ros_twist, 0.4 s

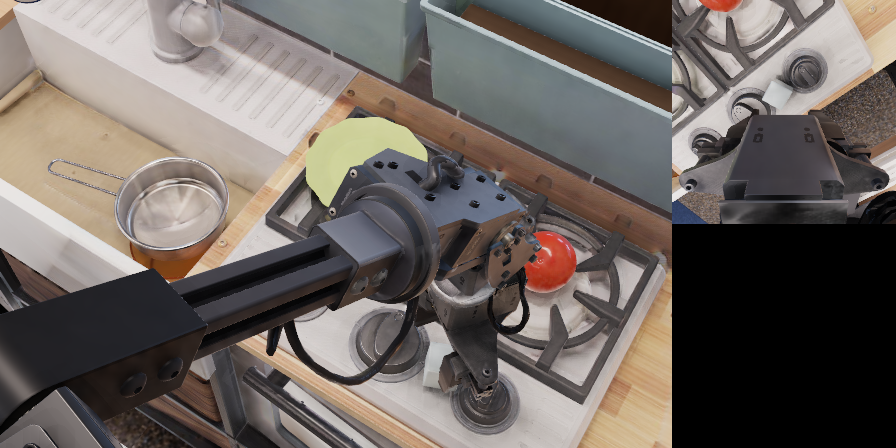R 230 -55 80, 4 1 -100, -61 -79 -3, 41. Camera -11 -128 600, 45 29 -84, 54 -84 0

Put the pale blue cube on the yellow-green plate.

twist: {linear: {x: 0.011, y: -0.003, z: -0.023}, angular: {x: 0.01, y: 0.12, z: -0.70}}
gripper: {position: 0.040}
